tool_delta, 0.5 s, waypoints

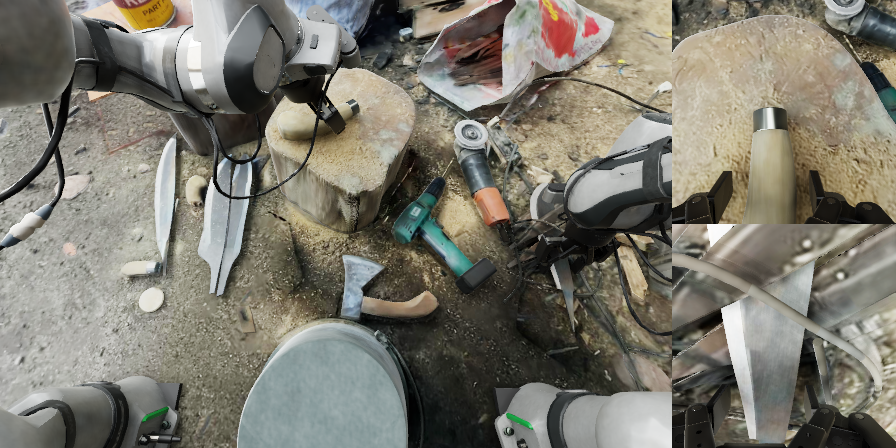R 484 689 217, 2 94 -33, 100 -3 -2, 66. L -13 499 470, 35 91 21, 54 -1 -84, 67. Camera 711, 0 90 43, 100 0 0

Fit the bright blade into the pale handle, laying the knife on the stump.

R502500501500502500460 L493501499500499500460
